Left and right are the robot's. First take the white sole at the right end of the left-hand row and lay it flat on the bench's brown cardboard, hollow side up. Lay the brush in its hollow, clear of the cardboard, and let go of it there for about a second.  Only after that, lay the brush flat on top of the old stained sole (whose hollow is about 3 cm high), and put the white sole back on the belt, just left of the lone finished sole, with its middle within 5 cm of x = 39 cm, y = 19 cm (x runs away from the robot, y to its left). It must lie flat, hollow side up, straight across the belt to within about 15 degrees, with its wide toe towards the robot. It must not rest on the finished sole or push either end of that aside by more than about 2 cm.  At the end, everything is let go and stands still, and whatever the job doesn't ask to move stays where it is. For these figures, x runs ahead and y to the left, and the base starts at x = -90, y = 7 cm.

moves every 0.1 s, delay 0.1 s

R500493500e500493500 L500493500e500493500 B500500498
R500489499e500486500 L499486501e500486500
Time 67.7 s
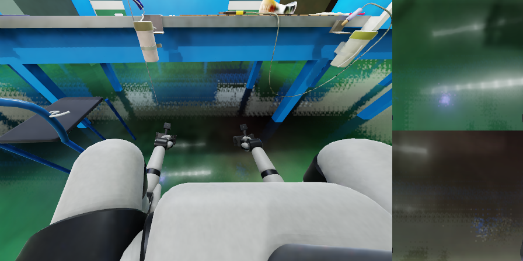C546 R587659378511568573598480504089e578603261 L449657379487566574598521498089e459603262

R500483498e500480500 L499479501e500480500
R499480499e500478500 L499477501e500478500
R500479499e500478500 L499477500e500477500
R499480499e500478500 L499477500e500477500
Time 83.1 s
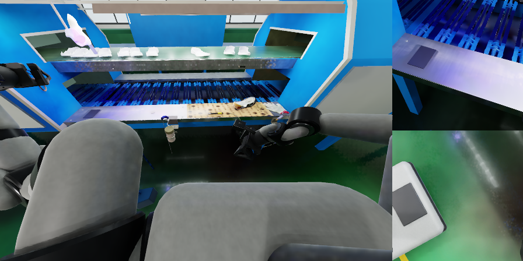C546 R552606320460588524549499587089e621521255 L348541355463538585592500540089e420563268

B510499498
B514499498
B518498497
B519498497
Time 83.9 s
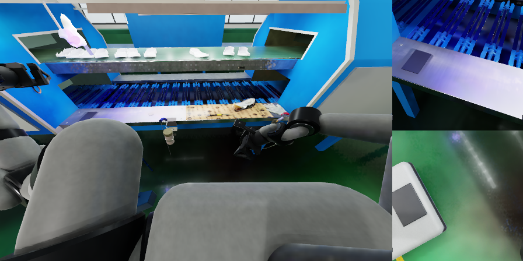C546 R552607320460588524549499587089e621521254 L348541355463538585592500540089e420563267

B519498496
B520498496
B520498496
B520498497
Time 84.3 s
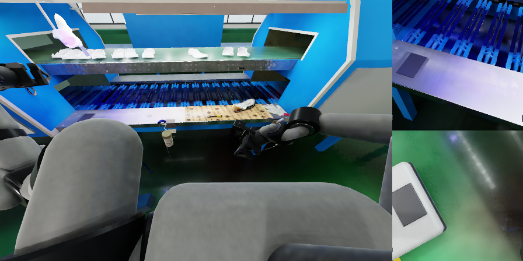C546 R552607320460588524549499587089e621521254 L348541355463538585592500540089e420563267

B519498497
B519498497
B519498496
B519498497
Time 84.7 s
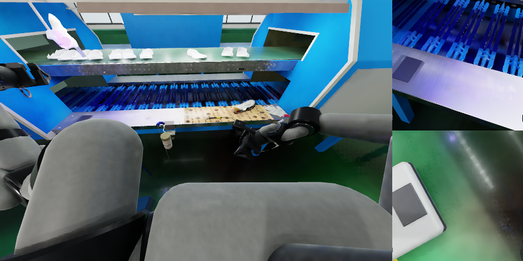C546 R552607320460588524549499587089e621521254 L348541355463538585592500540089e420563267

B519498497
B519497497
B519497496
B520497496
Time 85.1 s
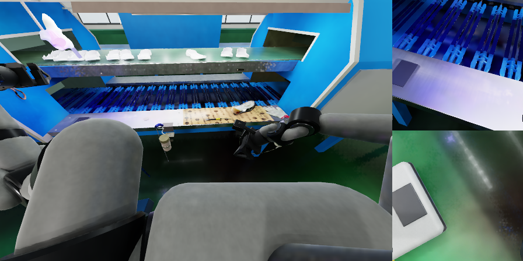C546 R552607320460588524549499587089e621521254 L348541355463538585592500540089e420563267

B520498497
B520498497
B519498497
B519498496
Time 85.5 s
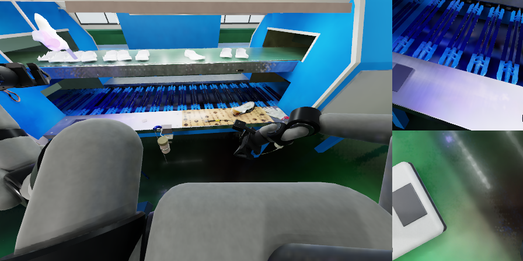C546 R552607320460588524549499587089e621521254 L348541355463538585592500540089e420563267

B519498496
B519498496
B519498497
B519498497
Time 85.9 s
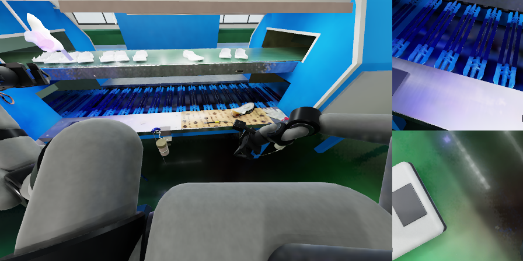C546 R552607320460588524549499587089e621521254 L348541355463538585592500540089e420563267

B519498497
B520498497
B520498496
B520498496
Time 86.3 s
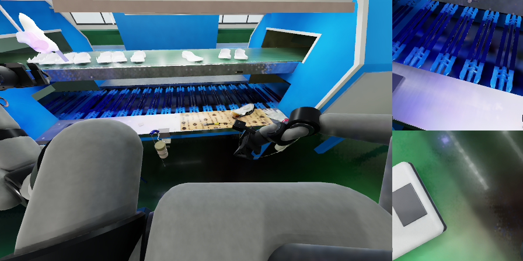C546 R552607320460588524549499587089e621521254 L348541355463538585592500540089e420563267

B519498497
B519498497
B519498497
B519498497
